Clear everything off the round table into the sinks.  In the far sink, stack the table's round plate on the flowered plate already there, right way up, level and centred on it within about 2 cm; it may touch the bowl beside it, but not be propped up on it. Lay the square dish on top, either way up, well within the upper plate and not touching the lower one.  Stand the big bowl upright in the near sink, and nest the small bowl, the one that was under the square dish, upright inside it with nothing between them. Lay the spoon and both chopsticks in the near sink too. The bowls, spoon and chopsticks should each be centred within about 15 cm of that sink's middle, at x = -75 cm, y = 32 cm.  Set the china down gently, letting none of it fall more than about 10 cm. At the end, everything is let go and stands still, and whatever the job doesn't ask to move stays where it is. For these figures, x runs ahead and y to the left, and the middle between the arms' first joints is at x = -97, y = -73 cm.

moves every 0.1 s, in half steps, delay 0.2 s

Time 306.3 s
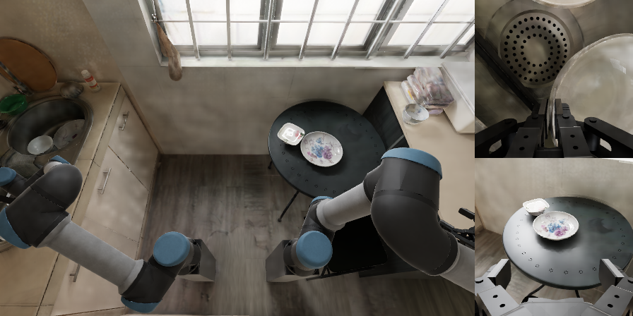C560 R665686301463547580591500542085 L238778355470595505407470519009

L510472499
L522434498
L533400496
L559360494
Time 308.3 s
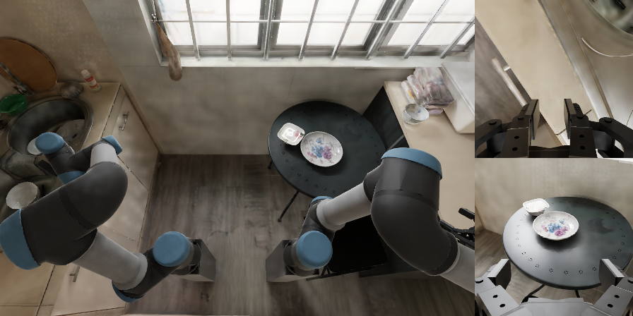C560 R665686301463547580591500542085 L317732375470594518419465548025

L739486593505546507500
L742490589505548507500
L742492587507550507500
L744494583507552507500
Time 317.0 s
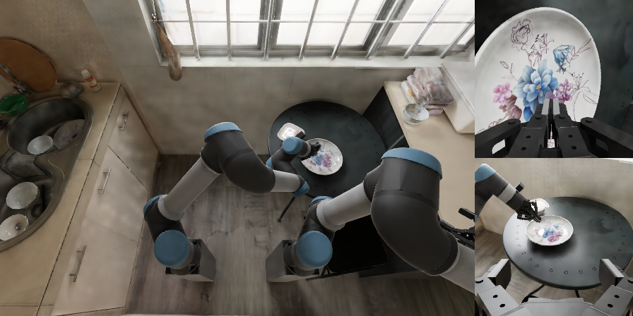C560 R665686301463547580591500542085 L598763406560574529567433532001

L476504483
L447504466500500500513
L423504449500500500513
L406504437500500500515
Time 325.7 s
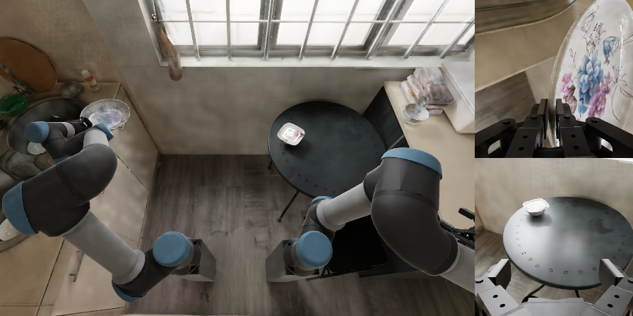C560 R665686301463547580591500542085 L319725421509578562526439575008

L251498517498478502493
L253498517498478502493
L273498515500478502493
L293500511500480502493
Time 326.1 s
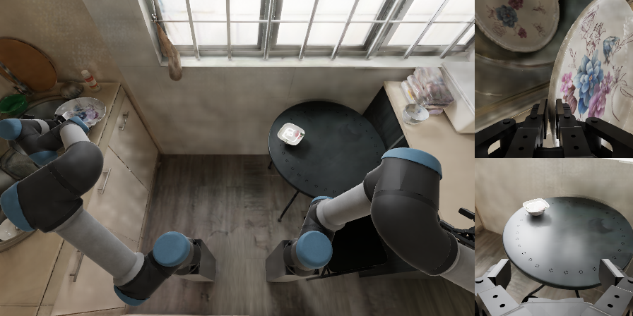C560 R665686301463547580591500542085 L290724424502579561519439577008

L334502508500484502493
L371502504500488502493
L413504500498492500493
L446506498
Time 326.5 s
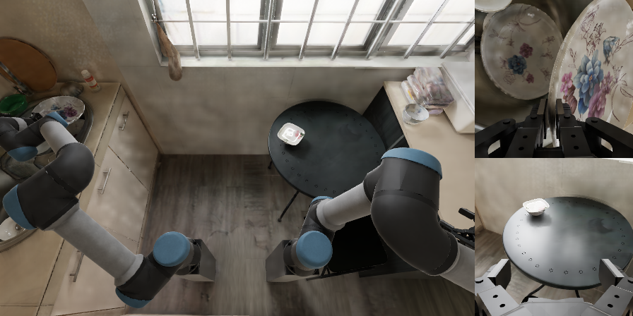C560 R665686301463547580591500542085 L265723426496579561514440578008

L470506499
L482506498
L490506497
L494506497
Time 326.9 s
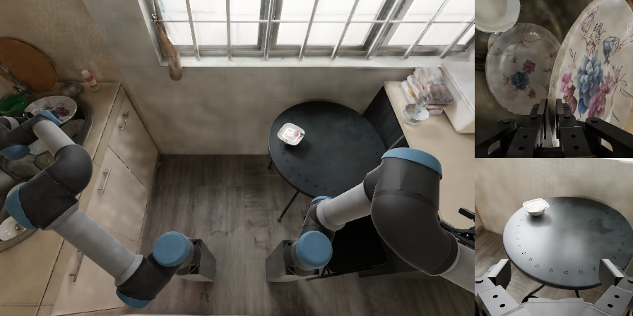C560 R665686301463547580591500542085 L257723426495579561512440579008

L496506498
L500504498
hold
hold
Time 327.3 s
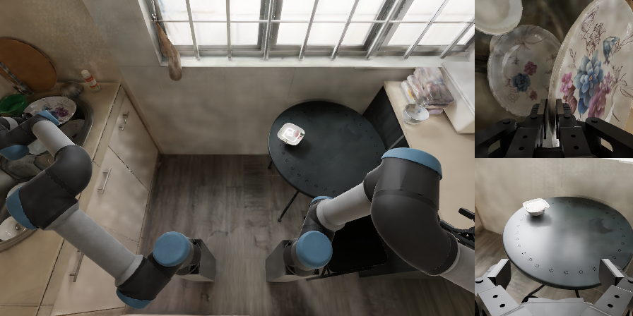C560 R665686301463547580591500542085 L256723426495579561511440579008

hold
L496512500498500498493
L488522501496500496493
L474552501491502489493
L460578502486502484493
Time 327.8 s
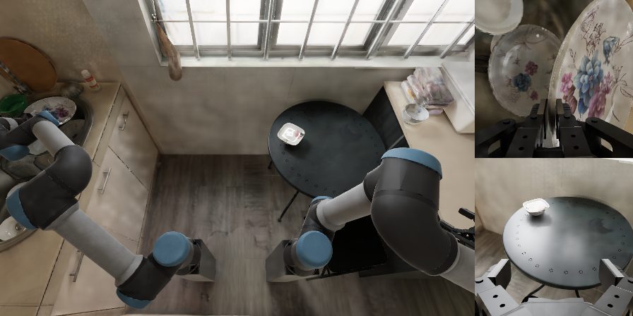C560 R665686301463547580591500542085 L256724426495580560511440580008

L457604505484504482493
L459622508482504482493
L472630513485506486493
L484634518489508489493
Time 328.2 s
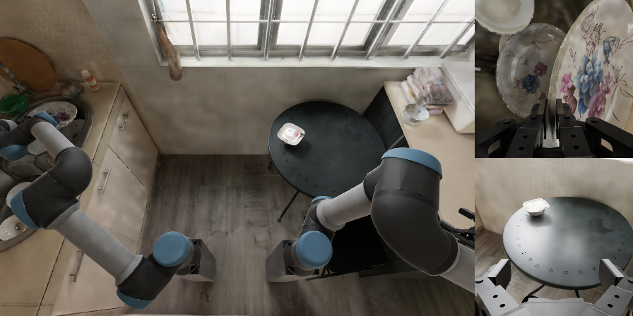C560 R665686301463547580591500542085 L252732426500583556508444582008

L496632522495508493493
L504632523496508496493
L508618521498508498493
L512606519500506500493
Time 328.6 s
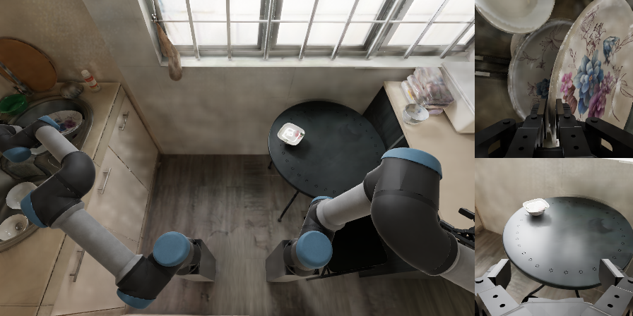C560 R665686301463547580591500542085 L249748427505585552508448585008

L510586515
L511572513498504502493
L509562507494502501514
L508556503488502503500
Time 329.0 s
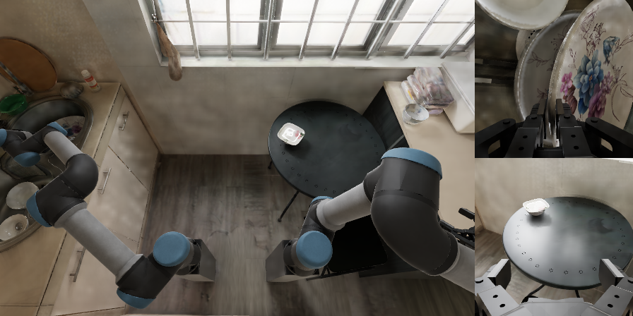C560 R665686301463547580591500542085 L250761429507585551509448585008

L506552499484502502507
L504550496481502504507
L504546496481502504509
L502544498481502504500
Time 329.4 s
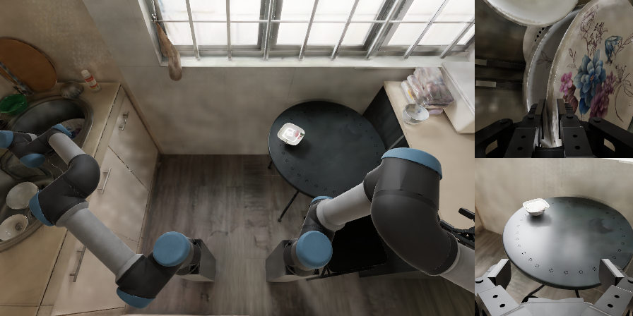C560 R665686301463547580591500542085 L250767429506587548510451587016

L504532504488502503508
L505522509492502501511
L505514511494502501508
L505510509496502500506
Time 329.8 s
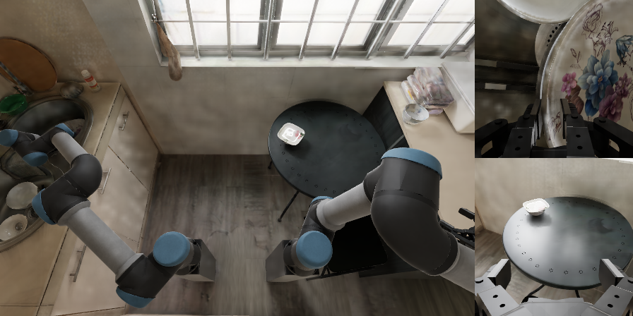C560 R665686301463547580591500542085 L250772428505591542511458590019

L505506507498502500509
L506506503498500500506
L504492496494500503506
L503478490489498507506
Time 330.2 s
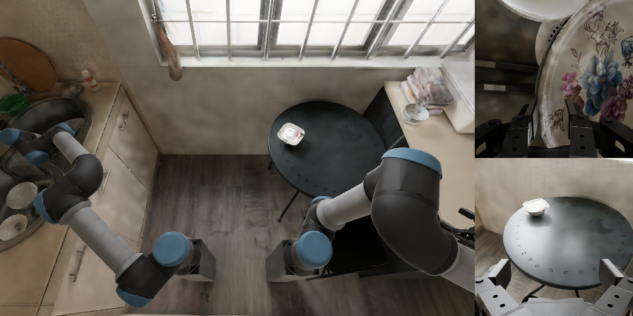C560 R665686301463547580591500542085 L250773429505591541511459591026

L500454484487496513500
L500432482486494517500
L500404486490492521500
L501384494495492526500
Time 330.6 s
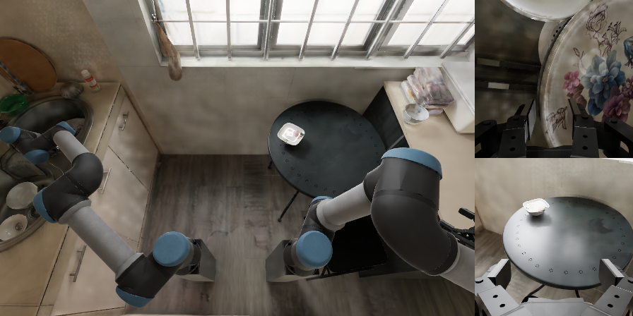C560 R665686301463547580591500542085 L250772428503593537511463592032

L500386498499492524500
L502394502504492523500
L502422502504494517500
L502446502503496510500
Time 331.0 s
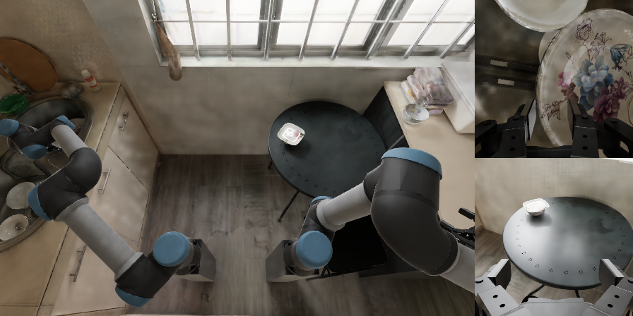C560 R665686301463547580591500542085 L250761426493594534512467594032

L502468502501498506500
L502480502
L502486502
L502488502
